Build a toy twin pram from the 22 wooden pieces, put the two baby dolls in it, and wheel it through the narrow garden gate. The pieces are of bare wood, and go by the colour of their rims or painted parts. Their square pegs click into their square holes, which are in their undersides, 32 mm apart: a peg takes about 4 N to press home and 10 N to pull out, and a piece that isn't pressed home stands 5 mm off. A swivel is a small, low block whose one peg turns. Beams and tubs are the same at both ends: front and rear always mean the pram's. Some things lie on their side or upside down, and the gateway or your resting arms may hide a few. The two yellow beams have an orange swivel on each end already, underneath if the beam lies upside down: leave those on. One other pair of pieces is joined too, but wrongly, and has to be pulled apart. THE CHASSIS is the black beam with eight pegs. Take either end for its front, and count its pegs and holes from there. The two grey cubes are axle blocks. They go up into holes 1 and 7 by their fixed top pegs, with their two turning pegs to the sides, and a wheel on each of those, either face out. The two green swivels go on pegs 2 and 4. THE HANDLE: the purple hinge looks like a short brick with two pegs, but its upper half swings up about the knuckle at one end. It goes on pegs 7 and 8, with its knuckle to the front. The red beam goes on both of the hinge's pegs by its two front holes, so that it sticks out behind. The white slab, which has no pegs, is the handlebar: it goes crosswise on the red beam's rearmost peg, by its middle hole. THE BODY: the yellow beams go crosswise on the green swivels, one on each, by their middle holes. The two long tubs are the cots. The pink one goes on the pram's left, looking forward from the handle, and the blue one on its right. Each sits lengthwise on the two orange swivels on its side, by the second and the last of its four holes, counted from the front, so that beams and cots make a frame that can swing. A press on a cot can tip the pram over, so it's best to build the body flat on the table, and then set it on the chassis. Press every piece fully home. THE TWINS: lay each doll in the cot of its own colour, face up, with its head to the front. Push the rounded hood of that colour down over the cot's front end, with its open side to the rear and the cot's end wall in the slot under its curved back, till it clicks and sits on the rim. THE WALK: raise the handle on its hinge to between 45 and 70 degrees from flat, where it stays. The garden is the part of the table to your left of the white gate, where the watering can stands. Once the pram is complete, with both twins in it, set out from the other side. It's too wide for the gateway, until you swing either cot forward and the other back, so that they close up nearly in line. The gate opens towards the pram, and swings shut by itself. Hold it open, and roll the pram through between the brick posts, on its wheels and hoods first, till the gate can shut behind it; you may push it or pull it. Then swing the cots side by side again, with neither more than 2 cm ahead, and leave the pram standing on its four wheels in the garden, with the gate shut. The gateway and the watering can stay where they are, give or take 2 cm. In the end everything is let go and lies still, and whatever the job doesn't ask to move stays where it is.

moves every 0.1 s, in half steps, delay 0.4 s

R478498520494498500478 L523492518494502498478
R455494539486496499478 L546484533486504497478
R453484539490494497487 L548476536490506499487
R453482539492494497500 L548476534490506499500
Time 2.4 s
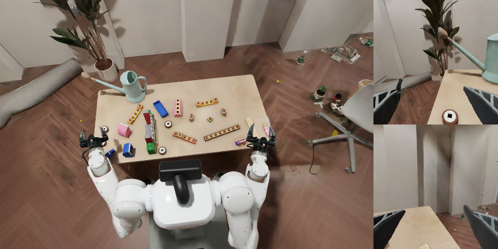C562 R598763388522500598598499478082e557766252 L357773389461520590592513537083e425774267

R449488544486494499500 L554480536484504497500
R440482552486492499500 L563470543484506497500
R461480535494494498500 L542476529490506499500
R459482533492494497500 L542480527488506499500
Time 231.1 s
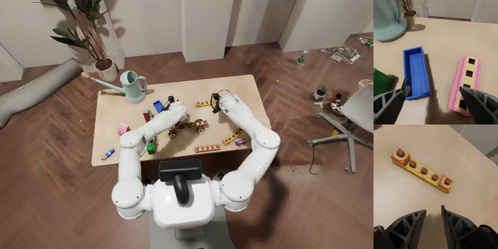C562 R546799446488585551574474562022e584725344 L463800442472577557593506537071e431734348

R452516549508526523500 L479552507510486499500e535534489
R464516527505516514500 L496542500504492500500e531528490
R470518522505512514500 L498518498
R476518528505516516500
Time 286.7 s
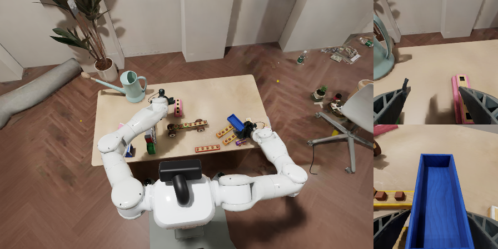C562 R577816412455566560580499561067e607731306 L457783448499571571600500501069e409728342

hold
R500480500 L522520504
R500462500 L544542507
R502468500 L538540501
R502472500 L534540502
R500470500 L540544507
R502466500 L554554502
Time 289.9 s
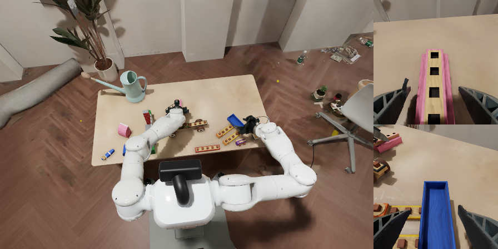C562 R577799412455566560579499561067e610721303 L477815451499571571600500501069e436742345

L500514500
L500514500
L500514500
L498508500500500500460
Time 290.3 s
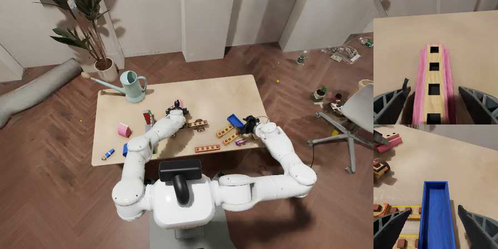C562 R577799412455566560579499561067e610721303 L477819451499571571600500501069e438743344

L498504500500500500460
L498500500500500500460
L498500500500500500460
L498500500500500500460
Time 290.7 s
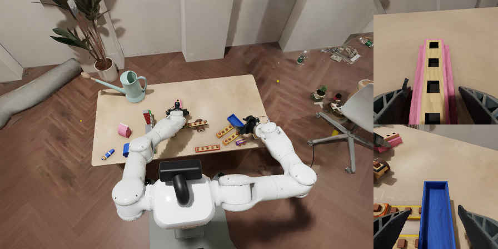C562 R577799412455566560579499561067e610721303 L477821451499571571600500501056e439743344

L498500500500498500460
hold
hold
hold
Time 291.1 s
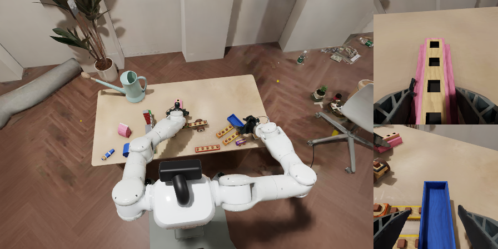C562 R577799412455566560579499561067e610721303 L477821451499571571600500501052e440743344

hold
R478488492489498511500 L500480500498510502490
R457474483480496525500 L502460500496520506490
R447462486478496528500 L500450498497530508490
R451464486478496526500 L503454490497536508490
R449462486478496528500 L499462482497538508490
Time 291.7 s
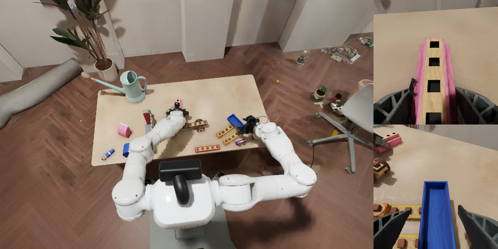C562 R576799411454567559579502561067e610721303 L477821450499571570600500501052e438743344

R449464486478496528500 L500462478499538508490
R449466486478496526500 L500466472501538508490
R447466486476496526500 L500470468501538508490
R447464486476494526500 L498472468501538508490
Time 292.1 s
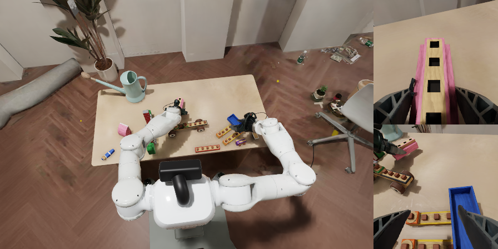C562 R565792406437565544574530560067e610722305 L478812448513574566597505476052e427737345

R447464486476494528500 L498472468504538506490e451478484
R447464486476496528500 L498472468508538507490e453482483
R447466484476494526500 L500472466508538505490
R447466484476494526500 L500470468508538505490
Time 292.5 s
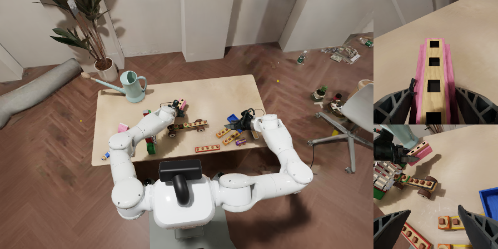C562 R554785402424558530564554555067e608725308 L478806442526574561586510451052e415731344

R447466486476494526500 L496470470510536505490
R447468484474492526500 L496472468512536503490
R445466482474492526500 L498474466512536503490
R445466484474494526500 L496474468514534503490
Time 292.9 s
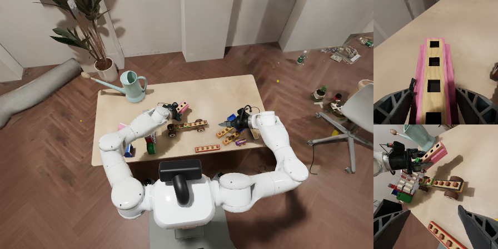C562 R543778398413547517549574546067e606729312 L479801435540573556569516429052e407726341

R447468482474492524500 L498472468516534501490
R449470482474490524500 L498474466516534501490
R451466484474490522500 L498474468516534501490e472496476
R449468486474490522500 L498474468518534499490e474500476
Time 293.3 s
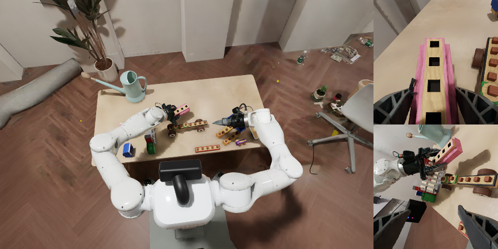C562 R532770394405531505531590532067e603731317 L479795429553568550548524416052e400721338

R445470486476490522500 L498472470520532497490
R439480490478490520500 L498474468522530498490
R432490491479490518500 L498472466522530498490
R432498491487494509500 L496474466522530496490
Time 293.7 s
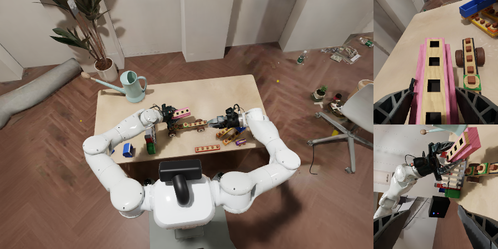C562 R522764390401513494512598514067e601727324 L479789422565562544526536410052e395719334

R436502491 L496474468524528496490
R462498493e491488515 L496476468524526496490
R486498495e493482516 L498474468527526494490
L498474468527524494490
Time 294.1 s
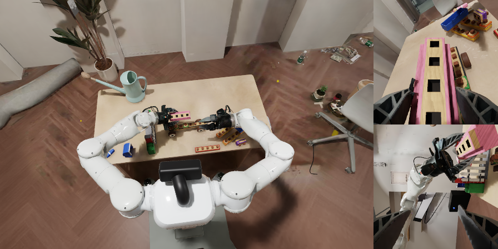C562 R509761388401500488500600501067e597725331 L480783416576553537507550414052e391718330

L498476468527522494490
L500476468529522492490
L498476468529522492490e487516479
Re493482514 L498474468531520490490e488518477
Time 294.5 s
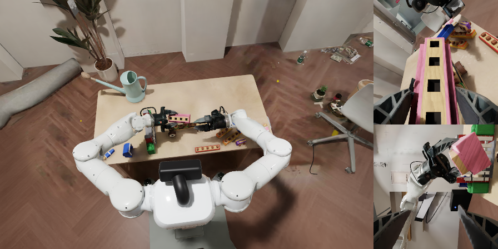C562 R505761387401500488500600501067e596724333 L480778409584544532494566425052e387718326

Re493478516 L498470470531518488490
L498472468531518490490
L498472470533516490490
L500472470533514488490
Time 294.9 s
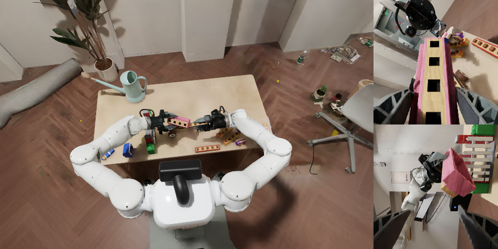C562 R505761387401500488500600501067e596723333 L480774403590534526487579440052e385719323

L502472468531514486490
Re493480514 L508472471531512486490
Re493478516 L512472473533510486490
L523480484535510487490
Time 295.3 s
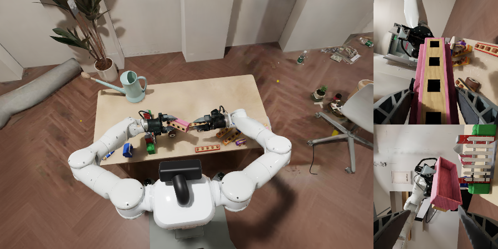C562 R505761387401500488500600501067e595721335 L480768397595521521487592463052e384722320

L528490496531508486490
L522496502519504491490
L516500503508500497490
Re491482513 L516498505
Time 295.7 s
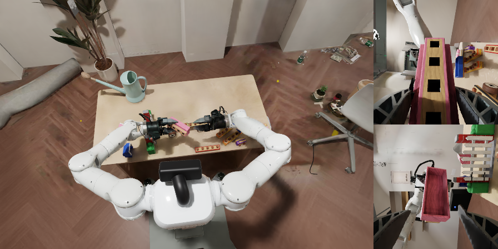C562 R505761388401500488500600501067e595718336 L483762390599506515495599491052e384726318

Re491480515 L520498501
L516498503
L516498501502502498490
L516498501
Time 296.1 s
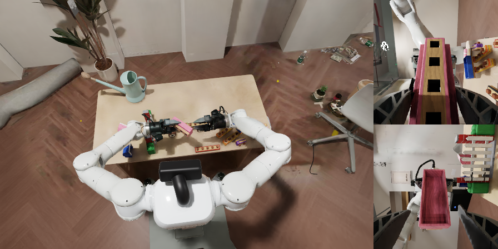C562 R505761387401500488500600501067e595718336 L486762391599501513499600499052e386729319

L516500503
Re491486511 L508500503
Re491488509
hold
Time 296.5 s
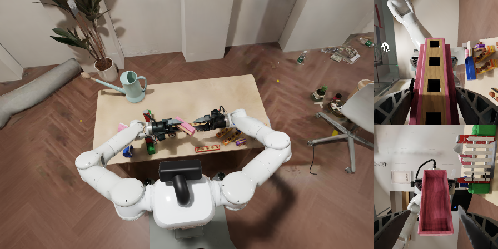C562 R505761387401500488500600501067e594716337 L490762391599500513500600500052e387730321

hold
hold
hold
hold
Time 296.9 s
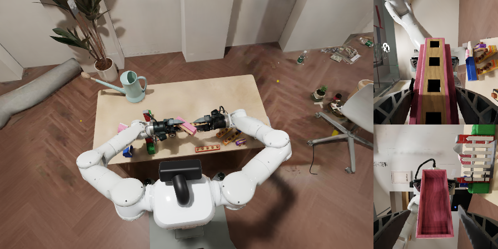C562 R505761388401500488500600501067e593714338 L491762391599500512500600500052e388730322

hold
hold
hold
R482502495
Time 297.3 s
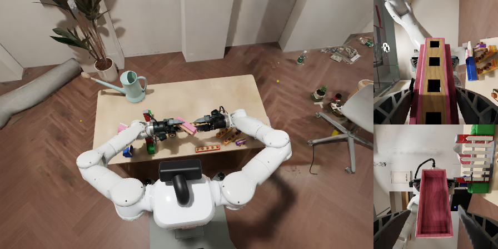C562 R505761387401500488500600501067e593714338 L491762391599500513500600500052e388730322

R469504492
R465504487500496500500
R480502493
R484500495
R482500497
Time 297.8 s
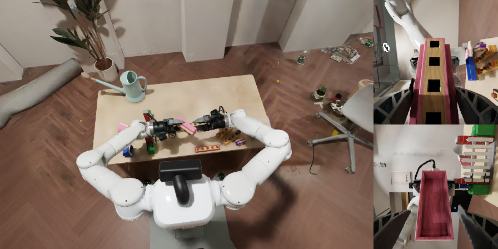C562 R502761387401500488500600501067e593714339 L491762391599500513500600500052e388730322

R480500495e489490511
R482500495e489488511
R484500495
R484498497
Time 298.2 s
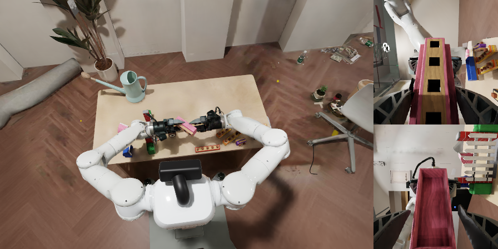C562 R498762386401500487500600501067e591714340 L491762391599500513500600500052e388730322

R486500497
R492500497500500500460
R496500498500500500460
R498500498500500500460
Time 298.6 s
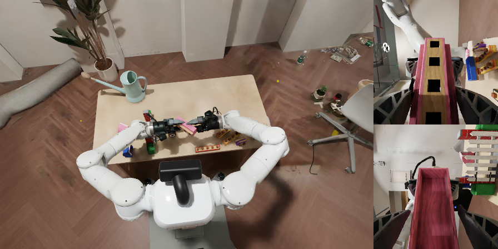C562 R495762386401500487500600501067e590713342 L491762391599500513500600500052e388730322

R500500498500500500460
R500500498500500500460
R500500498500500500460
hold
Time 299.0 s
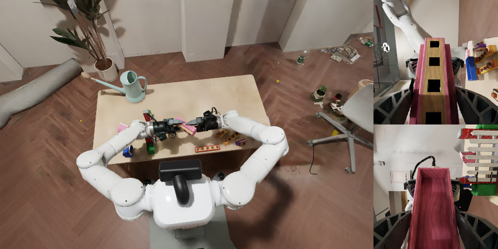C562 R494762386401500487500600501052e590713342 L491762391599500513500600500052e388730322

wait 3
L500500500502500500518
L500500500502500500518
L500500500500500500516
hold
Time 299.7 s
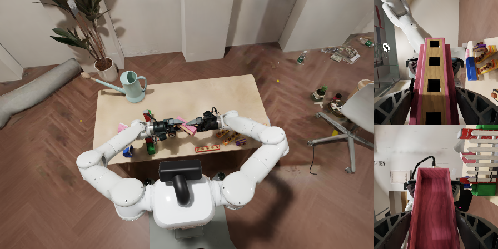C562 R494762385401500487500600501052e590713342 L491762391599500513500600500052e388730322

hold
hold
hold
L478500496
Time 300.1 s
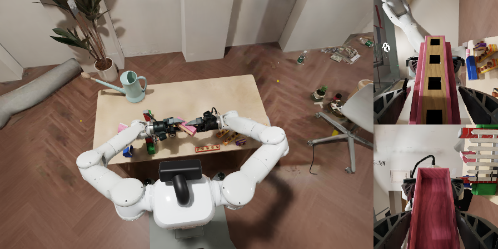C562 R494762385401500487500600501052e590713342 L491761391599500513500600501069e388730321

L458500493
L452502497
L472502500
L478502498
L476500496
L474500498
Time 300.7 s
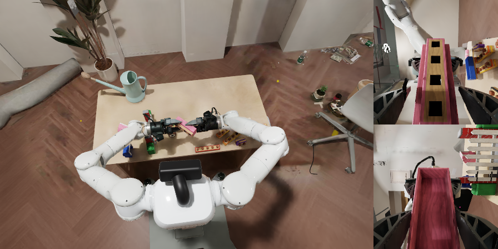C562 R494762385401500487500600501052e590713342 L486761390599500512500600501069e386729320

L480500499
L482502499
L482502499
L482500501e496484502
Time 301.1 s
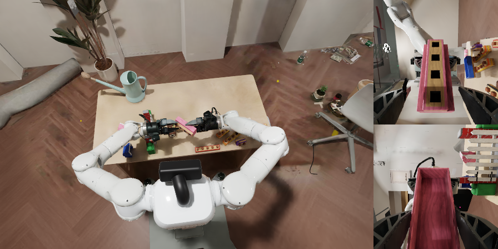C562 R494762385401500487500600501052e590713342 L481762390599500512500600501069e385728318

L484500501e496482502
L488502501
L494502500
hold
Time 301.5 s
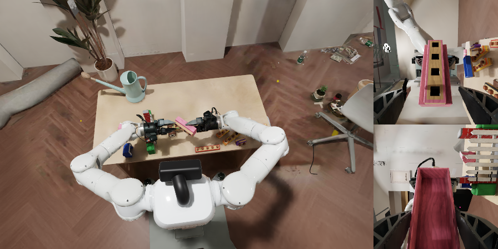C562 R494762385401500487500600501052e590713342 L478761389599500512500600501069e384727317

hold
hold
hold
R526512496 L470500496
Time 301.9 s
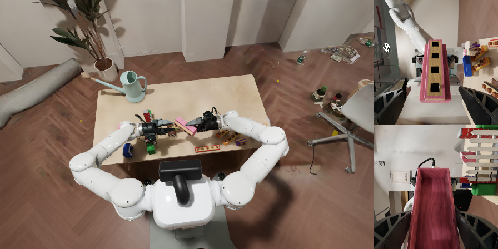C562 R494762385401500487500600501052e590713342 L476762389599500513500600501069e383726317

R553524492 L440500492
R553528494 L438504497
R551526492508506501490 L442506496490498499500
R555526490518508501490 L438506492480498499500
R555526490526512500490 L438508494468496502500
R545522491532516500490 L448506494462496503500
R543520489534516498490 L452506493463496507500
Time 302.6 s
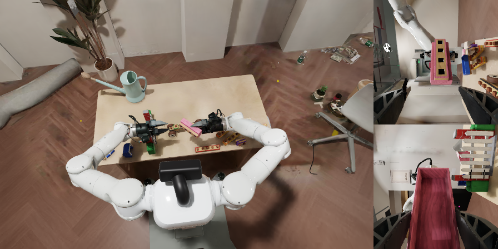C562 R503765384401500488499600504052e593714338 L466761388599499512501600498069e381723314

R543520489532516496490 L447514488459496513500e525360564
R545518491533516492490 L437518487457494519500e549342576
R545520489533514490490 L423518486454490527500e576332584
R547518489531514486490 L409518489455484537500e591334575
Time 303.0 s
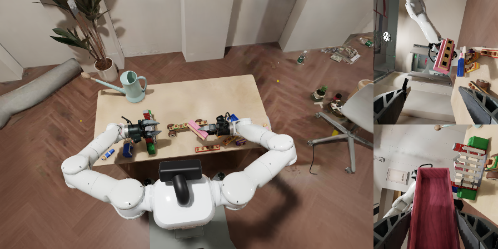C562 R513770383400502498502596527052e599714331 L456761387599502514501597477069e380715315

R547520489531514484490e531498438 L398514493459480543500e611342572
R549518492529514482490e529498436 L398512493466476550500e613362552
R549520492528514480490 L410510491472478550500e611390540
R547520489526514476490 L435508487481482543500
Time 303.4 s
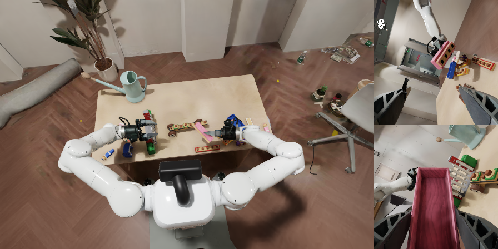C562 R522775381401509510513587548052e605714322 L451763384598512514495590456069e389694325

R545516491524514476490 L453512487485486537500
R545514491522512474490 L457508489489486537500e562448499
R545516491520512471490 L461506491493486538500e570454499
R543512493520512469490 L465502491495486538500
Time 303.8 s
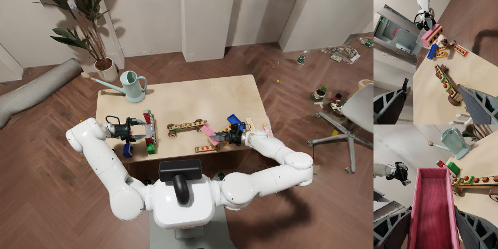C562 R532780380405522522531572563052e610712310 L435765384587543523479576438069e408673334

R541510493518512469490 L465506489495486538500
R539510493516512469490 L467506490497486538500
R539512493514510467490 L467506490499486538500
R537510493512510467490 L469504492499488538500e585486494
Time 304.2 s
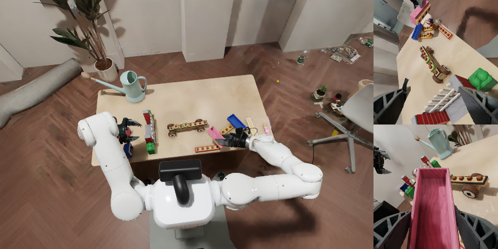C562 R541785378414538534550553568052e612710297 L427766383570565529467565431069e424664336

R534510494510512467490 L469504490501488538500e579488490
R533510492508512467490 L473502492503490538500
R531510490508512467490e496482468 L473504490501490538500
R531512492508512467490e496480476 L475504492503490538500e566492477
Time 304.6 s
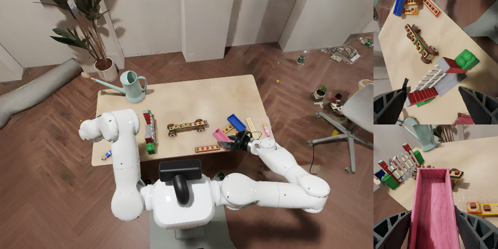C562 R549788377426552544564534568052e613709287 L421767382550580534460556428069e441661337

R529518486504510466490 L475506490503492538500e554486470
R529524492501506480490 L475502492504494528500
R526526502501502492490 L471504492501496520500
R530532504 L469504492501496514500e477478486
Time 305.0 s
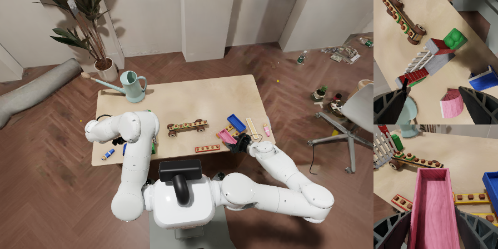C562 R557791377446565554577512563052e612707279 L414768381523589539452546425069e457661336

R518520503 L480504495501498508500e461466481
R501514508 L488502497
R489512513 L484502497
R487510513 L480500499e459482491
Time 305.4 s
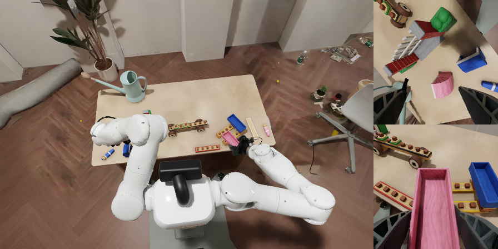C562 R564796377457570557580501560052e612706279 L406768379502591542446536424069e462659332

R489508511 L482502501e457480489
R491506511 L490500503
R489506511 L488500501
R489506511 L486500499
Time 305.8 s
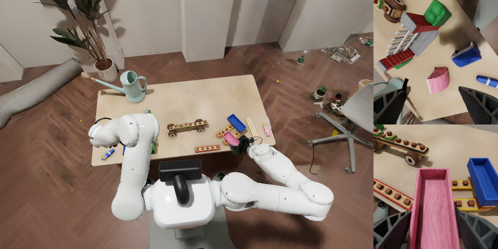C562 R564799378457571557580501560052e613707282 L403769378501591542447536424069e456655330

R491506509 L486500499e476492494
R496502506 L492502499e482492495
hold
hold
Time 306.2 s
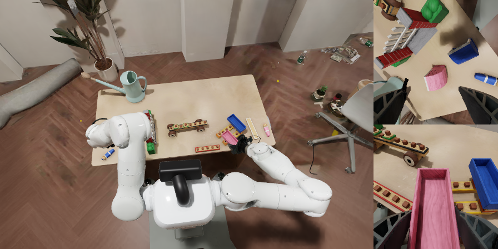C562 R562800381457571557580501560052e613708285 L401769378502591542447537424069e450653329

hold
hold
hold
hold
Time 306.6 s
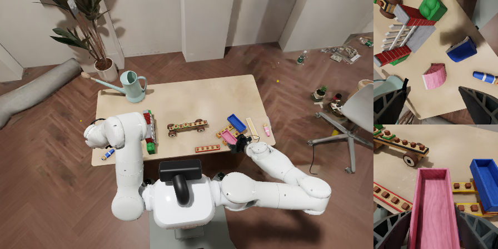C562 R562801381457570557580501560052e613708286 L399769378502591542447537424069e448653329

hold
R496502504
R491504509
R491504509
R491504509
R493504510
R493504510
R493504510
R491504511500500498490
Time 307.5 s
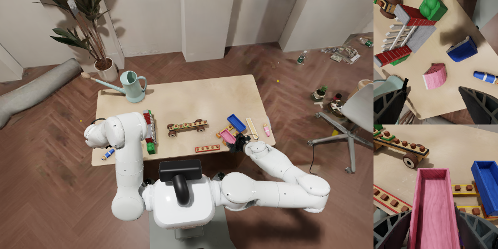C562 R560801383457570557580501560052e613708288 L400769378502591542447537424069e448653329

R493504510
R491504509
R493504510
R493504510
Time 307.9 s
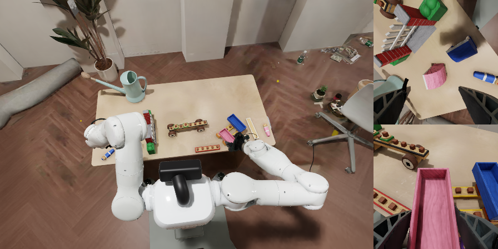C562 R559802385458570557580500560052e613709291 L400769378502591542447537424069e448653329

R493506510
R493506510
R491504507498500498490
R493504510
